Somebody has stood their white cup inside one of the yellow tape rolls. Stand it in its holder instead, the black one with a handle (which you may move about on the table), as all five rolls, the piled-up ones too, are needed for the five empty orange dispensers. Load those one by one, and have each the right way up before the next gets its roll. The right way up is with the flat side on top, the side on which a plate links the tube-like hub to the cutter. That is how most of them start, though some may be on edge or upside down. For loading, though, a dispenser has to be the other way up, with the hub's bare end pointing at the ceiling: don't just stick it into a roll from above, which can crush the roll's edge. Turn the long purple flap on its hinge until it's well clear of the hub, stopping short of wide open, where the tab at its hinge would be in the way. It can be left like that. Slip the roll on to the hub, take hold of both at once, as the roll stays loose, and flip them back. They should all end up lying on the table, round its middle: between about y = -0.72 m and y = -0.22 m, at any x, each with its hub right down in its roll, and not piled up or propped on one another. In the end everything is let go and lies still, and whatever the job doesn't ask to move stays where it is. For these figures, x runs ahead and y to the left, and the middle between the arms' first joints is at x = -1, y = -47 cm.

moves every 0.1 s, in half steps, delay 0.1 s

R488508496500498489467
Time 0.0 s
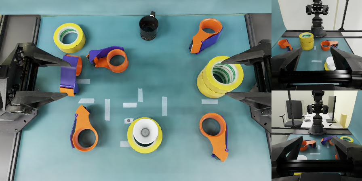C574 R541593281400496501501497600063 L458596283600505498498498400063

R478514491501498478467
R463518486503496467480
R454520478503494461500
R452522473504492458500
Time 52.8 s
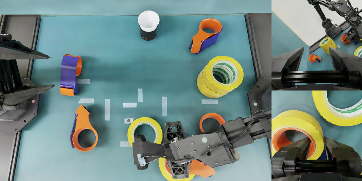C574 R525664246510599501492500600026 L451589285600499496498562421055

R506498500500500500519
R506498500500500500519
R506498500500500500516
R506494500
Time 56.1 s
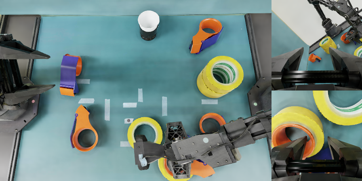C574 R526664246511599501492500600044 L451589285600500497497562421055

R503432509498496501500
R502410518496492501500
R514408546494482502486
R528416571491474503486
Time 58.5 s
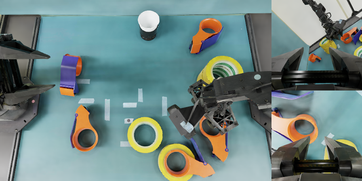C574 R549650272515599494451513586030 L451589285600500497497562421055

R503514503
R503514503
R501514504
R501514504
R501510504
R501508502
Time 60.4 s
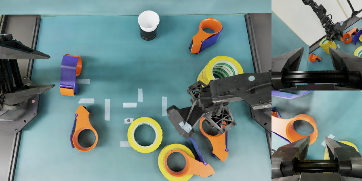C574 R550654272518598494450514586030 L451589285600500497497562421055

R514556493
R512546491
R509536490
R507522491500498500470
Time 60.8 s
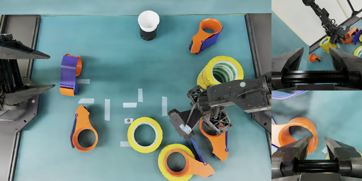C574 R552663272518598494450514585030 L451589285600500497497562421055

R504510494500498500470
R502504495500498500484
R502502495502498499494
R502502495502498499494
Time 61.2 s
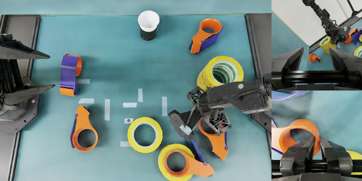C574 R552665272518598494450514585006 L451589285600500497497562421055

R502502495500498500494
R502478495
R502454495
R498428494
R490412495
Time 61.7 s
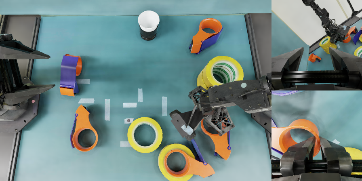C574 R553661272520598494449515585006 L451589285600500497497562421055

R490424495
R489424498502502512494
R485418501502506518494
R486426503502506518494
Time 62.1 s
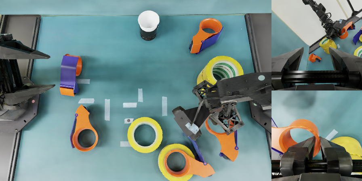C574 R553649272517598495449514585006 L451589285600500497497562421055

R477446508501512527494
R469462513503516537494
R466472517503520544494
R466480519503522544494
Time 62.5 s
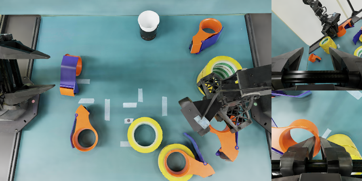C574 R548640274497600496455503589006 L451589285600500497497562421055

R465482521501522544494
R463480520501520544494
R459478521499520545494
R459474521499522545494
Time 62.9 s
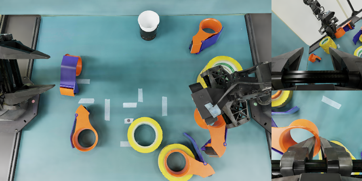C574 R542637277471596498466492594006 L451589285600500497497562421055

R457472522497522546494
R456468520497520546494
R454466521495520546494
R454462521495518546494
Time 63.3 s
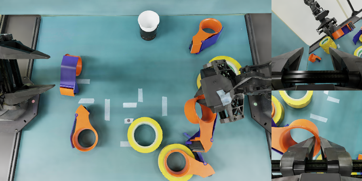C574 R536633281447585501481487597006 L451589285600500497497562421055

R452458521494518547494
R452456521492518548494
R452452520490516548494
R453450517490514548494
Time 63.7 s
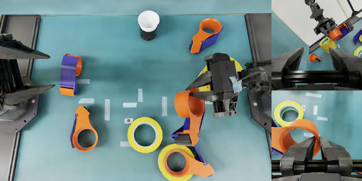C574 R529627284429570504493487599006 L451589285600500497497562421055

R452448515489514546494 L514512484503508503495
R450446516487514547494 L527524469504516505495
R450446514485510548494 L542534457508522504500
R450450514485508546494 L551538454506522500500
